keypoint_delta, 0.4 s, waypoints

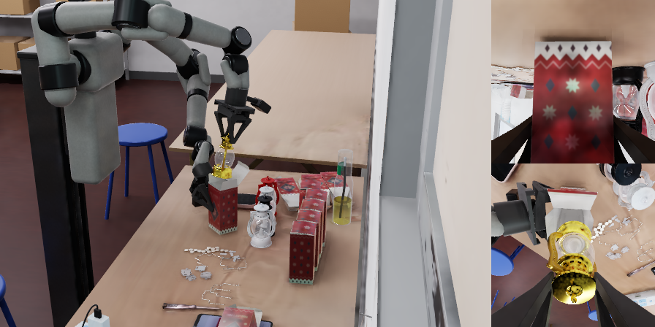R -43 581 1651, -17 98 -12, 59 1 -81, 37. L -68 781 1653, 44 53 -73, 85 3 53, 58. Camera 850, 0 37 93, 100 0 0

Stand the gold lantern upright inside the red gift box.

R499506508510502492498501508 L500500500496500498504500502
